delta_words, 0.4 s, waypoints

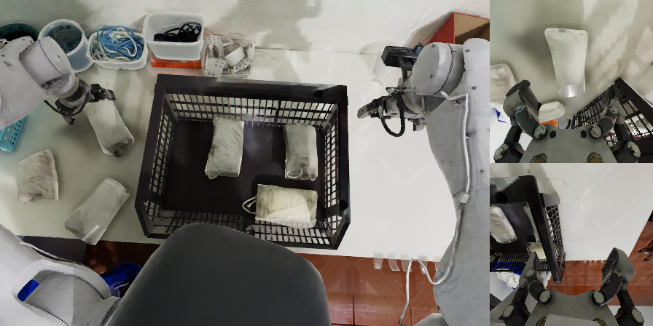R 323 646 307, 1 98 18, 99 0 -10, 120. L -435 797 410, -3 99 10, 88 -3 48, 120. Camera 923, 0 96 29, 100 0 0

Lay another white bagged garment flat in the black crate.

R right 0 tipaway 0 open 1 L right 8 down 53 near 16 tipnear 1 ccw 2 tipleft 1
